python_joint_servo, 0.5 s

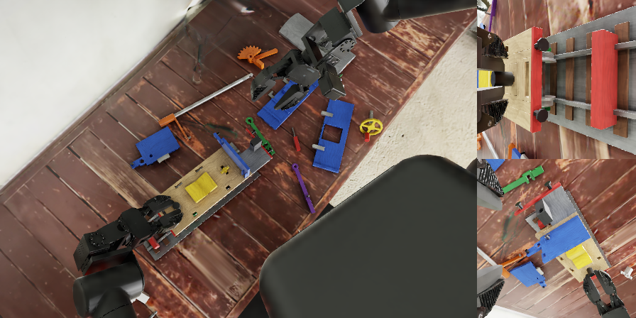R joints -72 -80 105 -96 18 -36 15, 363 -264 207, 21 64 -74, 59 53 61, 69. L joints -17 26 -26 -76 163 3 75, 380 92 94, -12 -69 -71, 99 -16 -1, 19. Camera 180 48 953, 18 -20 -96, -75 -66 0
right.servo_j([-1.256, -1.403, 1.827, -1.681, 0.308, -0.630, 0.264])
right.gripper.move(0.069)
left.servo_j([-0.295, 0.450, -0.455, -1.325, 2.846, 0.045, 1.318])
left.gripper.move(0.019)

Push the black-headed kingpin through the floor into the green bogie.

right.gripper.move(0.070)
left.servo_j([-0.300, 0.445, -0.458, -1.308, 2.845, 0.058, 1.313])
left.gripper.move(0.000)
